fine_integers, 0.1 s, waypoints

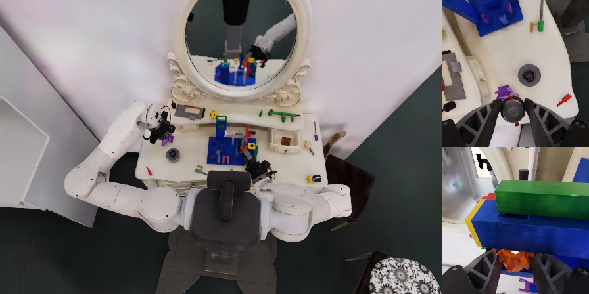R 394 -70 91, 86 50 12, 13 1 -99, 30. L 387 290 230, 19 -10 -98, -94 29 -21, 31. Camera -199 12 1242, 47 2 -88, 6 -100 1
39394,-6968,9085,-13347,7202,-8928,2956,38732,29013,22972,-17996,24461,-2957,3094

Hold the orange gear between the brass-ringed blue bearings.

38994,-6868,9267,-13283,7174,-8859,0,38720,28954,22964,-18009,24431,-3010,0
